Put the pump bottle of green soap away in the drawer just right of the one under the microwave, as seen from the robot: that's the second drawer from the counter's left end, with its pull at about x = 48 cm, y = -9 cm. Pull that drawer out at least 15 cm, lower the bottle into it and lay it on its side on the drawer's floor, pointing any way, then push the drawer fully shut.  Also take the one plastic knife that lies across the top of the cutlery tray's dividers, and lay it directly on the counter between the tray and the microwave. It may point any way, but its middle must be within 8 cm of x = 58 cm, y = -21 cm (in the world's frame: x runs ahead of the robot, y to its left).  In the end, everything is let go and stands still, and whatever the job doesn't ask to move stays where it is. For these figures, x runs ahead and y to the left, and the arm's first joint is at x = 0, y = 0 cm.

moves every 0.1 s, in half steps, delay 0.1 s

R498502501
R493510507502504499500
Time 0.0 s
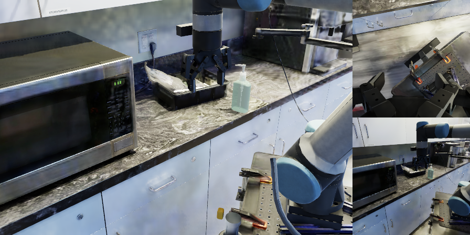C527 R521590469503600499586498551085

R487520516504510495500
R479536523507516493500
R473548528511520491500
R466560532513524491500
R461570535515528490500
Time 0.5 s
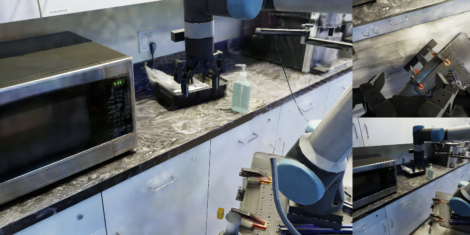C527 R516597474507600505592492539085

R457582536518532491500
R453590534521534491500
R452598529523536492500
R453606527526538492500
R454612521530540494500
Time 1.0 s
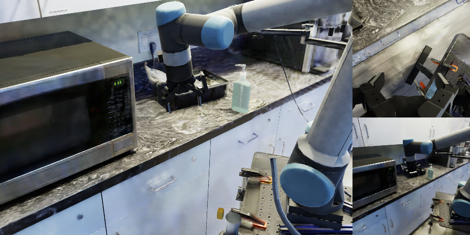C527 R506614482515597517597483514085

R457616514532540498500
R461618507534540501500
R467618501535538506500
R472616494537538509500
R478614488537536512500
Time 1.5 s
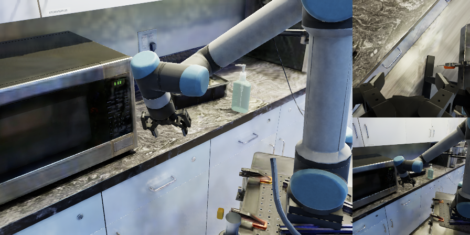C527 R495641485522590538596487476085

R484610484538534513500
R491604479534532516500
R497594478534530518500
R503586476532526519500
R509578477529522519500
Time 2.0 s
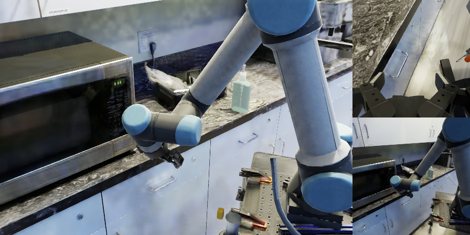C527 R492661482522581555588508453085

R512570478527520518500
R513560479524518518500
R514548481520514516500
R515538483516510513500
R513528487511508509500
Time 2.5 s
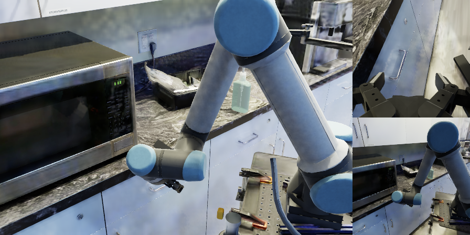C527 R493674478519572567578530445085

R511520491508504504500
R509510496
R508506497
R506504498
R506502498
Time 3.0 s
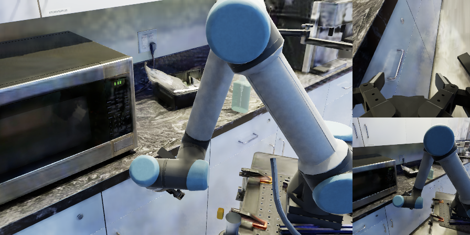C527 R494677476518570569575535445085

R506502498
R504502499
hold
R496512505502504503500
R486540522509514511500
R473576539519526521500
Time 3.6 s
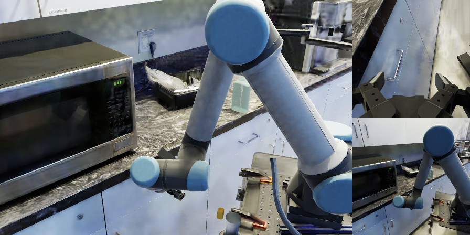C527 R494679477519569570573538443085

R471600550525534527500
R479602548524532525500
R490576535518522519500
R497538517508510509500
R499510506
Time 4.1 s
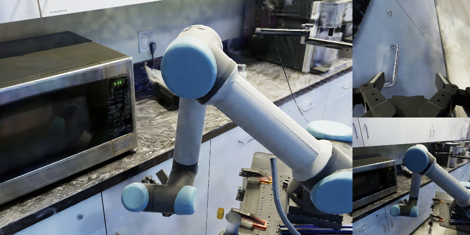C527 R490697486523561576555556438085

hold
hold
hold
R502508511
R507514517
R509522525
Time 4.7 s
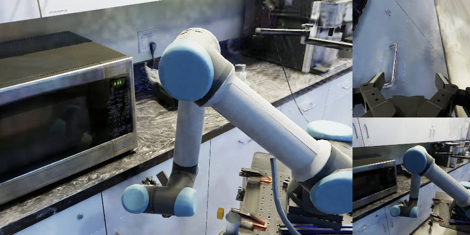C527 R490698487523561576554557438085

R509516518
R509518521
R509516521
R510522527
R511520524
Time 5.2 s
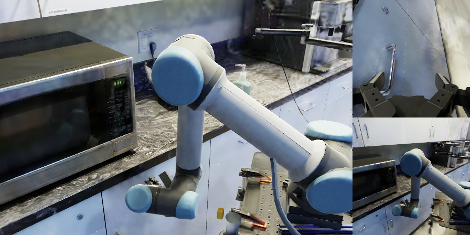C527 R491702491523561576554557438085

R508520523
R507516517
R506514516
R506510506
R506508501
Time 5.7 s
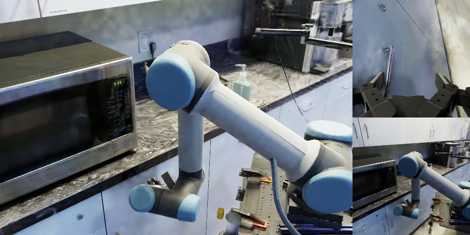C527 R493705496523561576554557438085

R507506493
R509504492
R515502483
R521502477
R524500472499500498493
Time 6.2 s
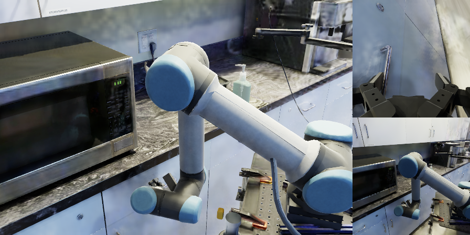C527 R495706494523561576553557438085

R524498472499500498493
R523498470499500498494
R525498469
R521498474
R521496474496500498490
